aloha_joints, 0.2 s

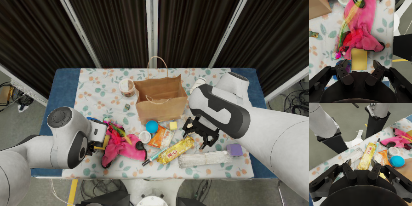R joints -17 7 22 -138 18 114 158, 354 -145 127, -50 27 -82, 47 88 0, 68. L joints 2 -9 4 -169 2 159 51, 328 282 81, -1 0 -100, -100 3 1, 85. Camera 201 -14 879, 39 6 -92, 10 -99 -2
[0.026, -0.162, 0.078, -2.943, 0.040, 2.778, 0.888, 1.00, -0.292, 0.119, 0.387, -2.410, 0.313, 1.992, 2.752, 0.80]

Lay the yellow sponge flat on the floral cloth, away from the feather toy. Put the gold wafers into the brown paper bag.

[0.026, -0.161, 0.078, -2.943, 0.039, 2.778, 0.888, 1.00, -0.303, 0.148, 0.374, -2.437, 0.414, 2.052, 2.797, 0.80]
